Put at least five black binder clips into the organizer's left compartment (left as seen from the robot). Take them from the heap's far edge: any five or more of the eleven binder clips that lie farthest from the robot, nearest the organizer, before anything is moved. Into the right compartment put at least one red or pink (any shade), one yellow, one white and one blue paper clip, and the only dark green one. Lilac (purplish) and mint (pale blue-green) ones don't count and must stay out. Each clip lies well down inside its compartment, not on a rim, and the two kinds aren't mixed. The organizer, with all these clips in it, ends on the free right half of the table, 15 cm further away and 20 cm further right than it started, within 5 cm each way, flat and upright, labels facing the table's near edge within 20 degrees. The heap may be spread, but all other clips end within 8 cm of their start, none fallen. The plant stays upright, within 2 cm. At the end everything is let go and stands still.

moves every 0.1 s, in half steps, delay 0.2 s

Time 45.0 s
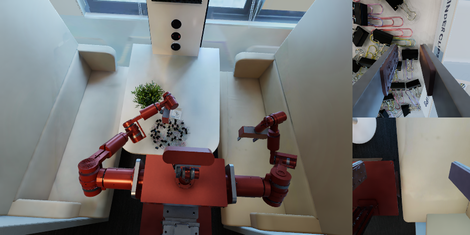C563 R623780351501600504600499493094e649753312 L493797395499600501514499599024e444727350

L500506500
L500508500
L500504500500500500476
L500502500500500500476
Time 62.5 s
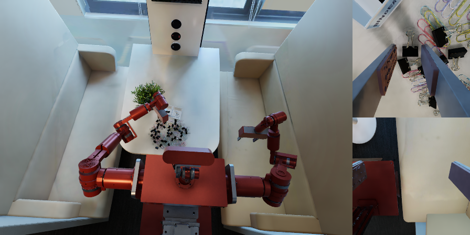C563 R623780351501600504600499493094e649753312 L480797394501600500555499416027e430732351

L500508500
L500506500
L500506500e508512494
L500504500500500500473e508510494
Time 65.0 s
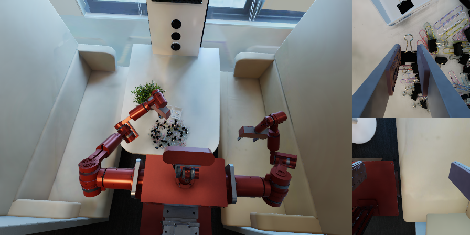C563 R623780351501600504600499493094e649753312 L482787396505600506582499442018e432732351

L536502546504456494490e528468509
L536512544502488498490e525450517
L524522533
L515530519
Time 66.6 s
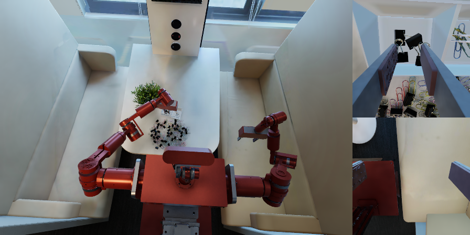C563 R623780351501600504600499493094e649753312 L492794408508599513598494481026e439727352

L483448489498478500500
L469450477494458500500
L450472464490438500500
L438492453488420501500
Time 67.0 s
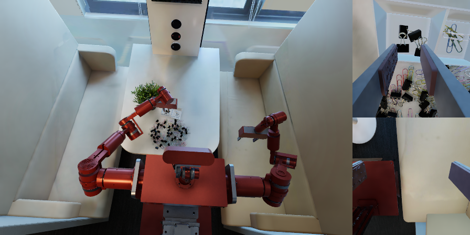C563 R623780351501600504600499493094e649753312 L491787407507599513599494488026e439725352

L436510449488416501500
L438522451488416501500e463544484
L458542466490430500500e471536485
L475558481492448500500
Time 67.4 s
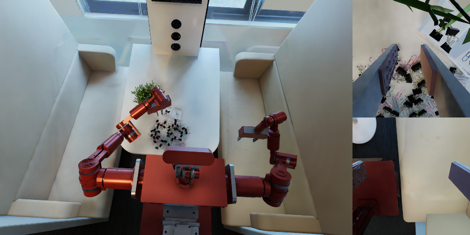C563 R623780351501600504600499493094e649753312 L478784397501600507586496550026e433732350

L490550490494472500500
L498536496498490500500
L500520500
L500512500
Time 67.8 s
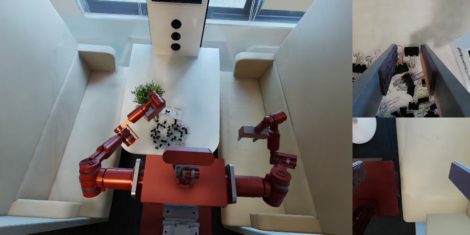C563 R623780351501600504600499493094e649753312 L472794394499600501566499575026e430739347

L500506500e490494504
Le490494506
hold
hold
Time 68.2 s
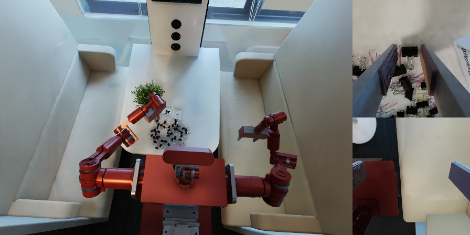C563 R623780351501600504600499493094e649753312 L473797393500600501566499575026e429740347

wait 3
L500502502500496500500
L500504506500492500500
L500508504
L500512502
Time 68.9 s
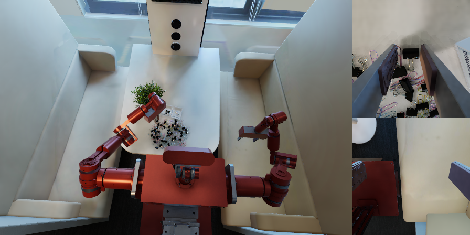C563 R623780351501600504600499493094e649753312 L473797393500600501565499576026e428739347

L500512500
L500510500e488496505
L500506500500500500474e488494507
L498502500500500500474
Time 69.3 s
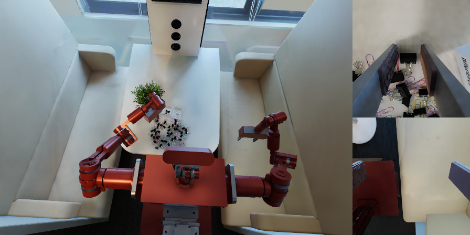C563 R623780351501600504600499493094e649753312 L473799394500600502563499578026e428739347

L500500500500500500483
L500500500500500500483
L500500500500498500483
L500496500
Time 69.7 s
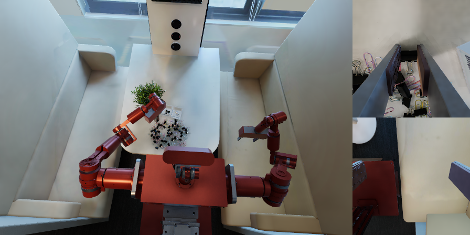C563 R623780351501600504600499493094e649753312 L473799394500600501563499577018e427739348

L500490500
L500484500
L500482500
L500482500
L500480500
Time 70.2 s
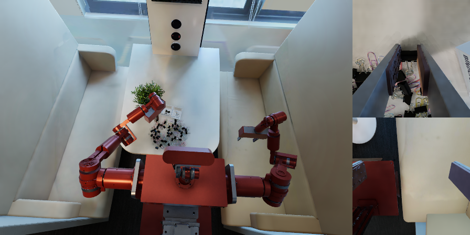C563 R623780351501600504600499493094e649753312 L473798394499600501563499578018e427738348

L500488500e492488508
Le492492506
hold
hold
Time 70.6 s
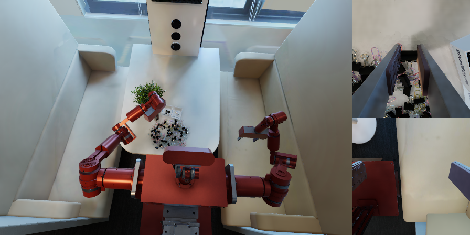C563 R623780351501600504600499493094e649753312 L473794394500600501563499578018e427736349

hold
L502476504502488498490
L504452504506476494490
L528452533512454489490
L549464560515434487490
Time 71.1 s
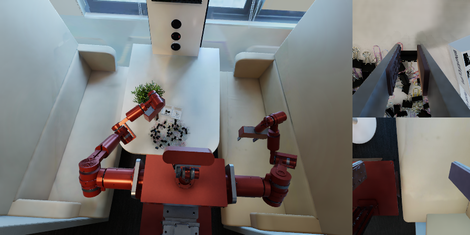C563 R623780351501600504600499493094e649753312 L473793394500600502560499580017e427736350

L557480563512452489490
L555496560506472494490
L544512550504488498490
L536520538e531454513
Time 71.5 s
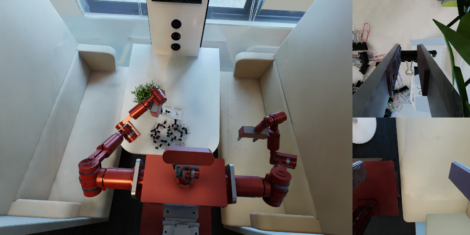C563 R623780351501600504600499493094e649753312 L482786405505599512524487596017e434731351

L519528521e512472509
L507532512
L504526502
L502518498
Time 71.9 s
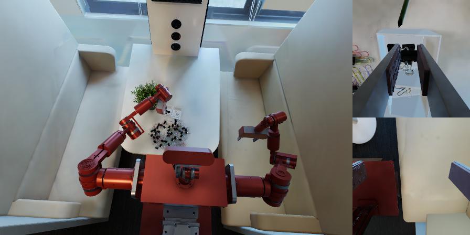C563 R623780351501600504600499493094e649753312 L488790413506599514521485597017e440724352

L500510500500500500514
L500506500500500500506e490492506
Le490492506
hold
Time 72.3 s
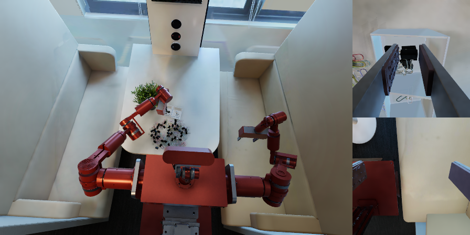C563 R623780351501600504600499493094e649753312 L489793413506599514521485597024e440725352

hold
hold
hold
hold
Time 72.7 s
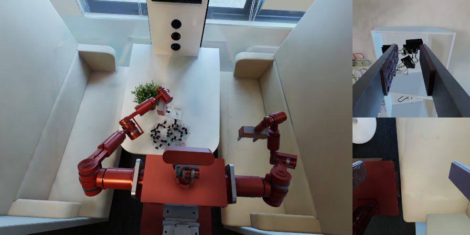C563 R623780351501600504600499493094e649753312 L489794412506599514522485597024e439724353

R479502513500504500460
R457502526500506500460
R426502547500512500460
R405504560500518500460e431488559
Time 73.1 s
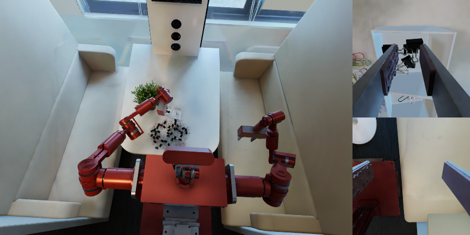C563 R620781353501600504600499491069e646753315 L489794412506599514522485597024e439724353

R393506565500522502469e423484560 L498478498
R393506563498524502487 L500454496
R386506551498526500495 L494444466500502500500
R382506539500528500500 L487444435498506500500
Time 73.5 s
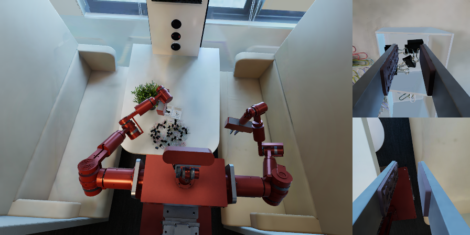C563 R600782365501600503597500476020e631751325 L489791412505599513522486597024e438724353

R377508520500530502500 L478468407496510502500
R374510504498532502500 L477486393496512504500
R375512484498532500500 L467496389494516504500
R377512472498530500500 L455500394494518504500
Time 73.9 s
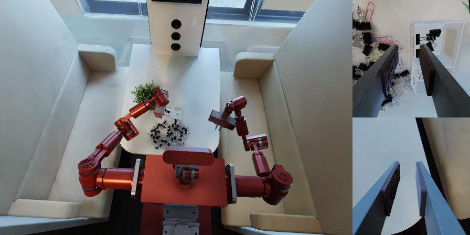C563 R576784372501600502589500454017e610749331 L486780397506599512526486596024e431729352

R380512459498528502500 L432500409494518506500
R384514453500528502500 L414498422494518506500
R386516449498524500500 L399496443494516504500e439540473
R385518445498522500500 L392496457494516504500e435532473
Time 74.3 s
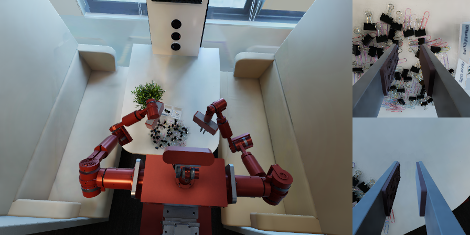C563 R550786366501600501575500434017e590749328 L475780376503600508539492591024e421739348

R400522453500516502500 L390498465494514504500
R412524458500512502500 L390496469494512504500
R445522473500508500500 L411496476496508504500
R471520487 L433496481498506502500
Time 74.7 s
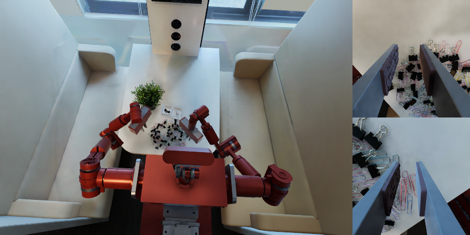C563 R530790356500600500566500425017e575749321 L455779368501600504549496587024e408744344

R490516496 L455496488e319266532
R498510500 L456496492e394338509
R500504500 L476496499
Re506496508 L496500498
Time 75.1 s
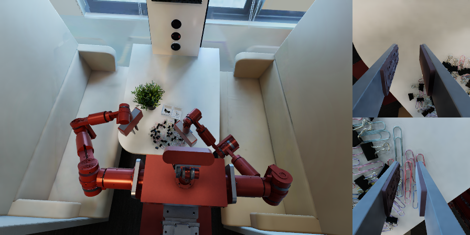C563 R522794352500600500563500423017e573748321 L441779363500600501553499585024e379719346

Re506496508
hold
hold
hold
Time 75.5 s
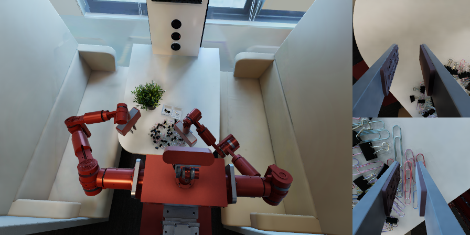C563 R522795352500600500563500422017e574748322 L438778364500600501553499585024e375713346

hold
hold
hold
R500502500 L500500500500500500500
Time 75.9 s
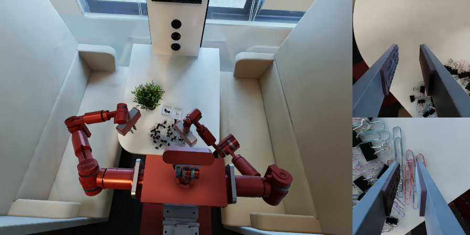C563 R522795352500600500563500422017e574748322 L438778364500600501553499585024e375713346

R500504500500502500500
R502506500
R502506500500502500500
R502506500
R502504500500502500500e510496510
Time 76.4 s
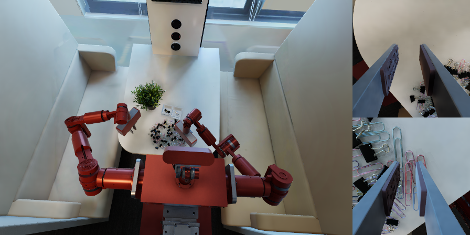C563 R522795353500600500562500422017e574748322 L438778364500600501553499585024e375713346

R500504500500504500500e511496512
R502504502
R502506500
hold
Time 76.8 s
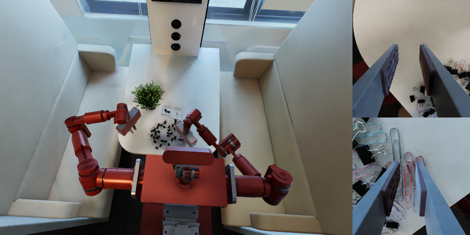C563 R523796352500600500561500420017e576748323 L438778364500600501553499585024e375713346

R500504500
hold
R500504500
R500506500
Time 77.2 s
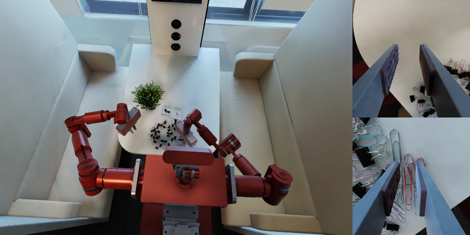C563 R523797353500600500560500420017e576748323 L438778364500600501553499585024e375713346

R500506498
R500506498e508496510
R500506500e508496510
R500504502
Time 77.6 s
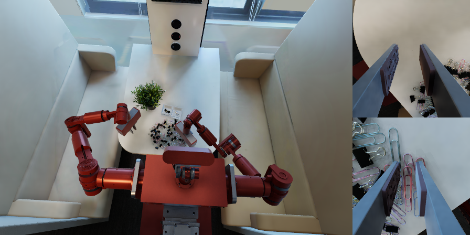C563 R523798353500600500560500420017e576749323 L438778364500600501553499585024e375713346

R500504500
R500506500
R500506500
R500504500
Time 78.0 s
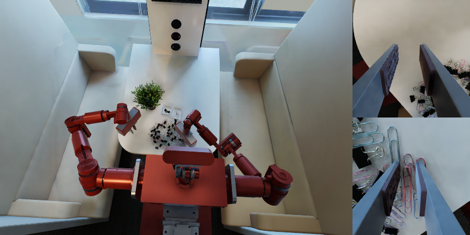C563 R523799353500600500560500420017e577748324 L438778364500600501553499585024e375713346

R500500500
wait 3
R500500500500500500483
R500500500500500500483
R500500500500500500492
